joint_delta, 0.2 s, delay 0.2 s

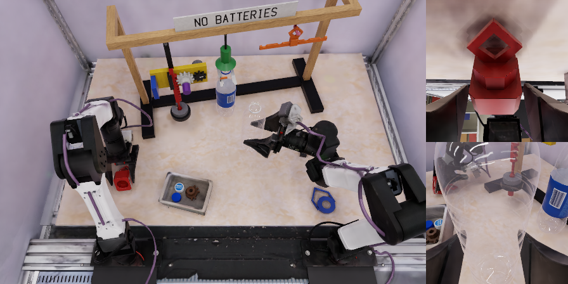R joints 19 83 27 62 -50 4, 299 -63 197, 35 93 6, 93 -35 -1, 59. L joints 9 115 75 -74 -1 2, 225 344 41, -40 -4 -91, 11 -99 0, 63. Camera -157 16 960, 49 4 -87, 1 -100 -4

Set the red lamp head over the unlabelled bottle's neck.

R500500500500500500459 L500501471535499500499
